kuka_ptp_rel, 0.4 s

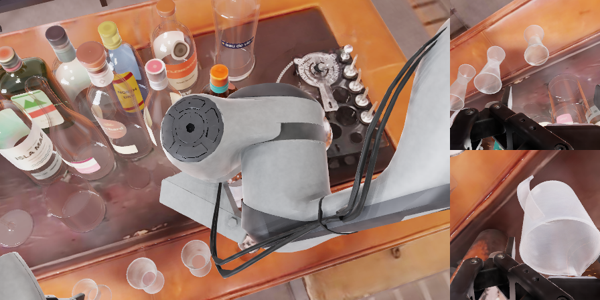R joints 28 21 19 -123 -37 135 118, 417 -105 77, 21 -23 -95, 71 70 -1, 84. L joints -10 -40 -45 -167 -41 147 9, 273 207 190, 26 -14 -96, 48 88 0, 87. Camera 153 -3 761, 40 -12 -91, -29 -96 0

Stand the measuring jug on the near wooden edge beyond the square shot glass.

R: PTP_REL {A1 0.27, A2 -0.20, A3 -0.21, A4 -0.24, A5 -0.30, A6 0.13, A7 0.59}
R: GRIP(36.0)
L: GRIP(87.6)
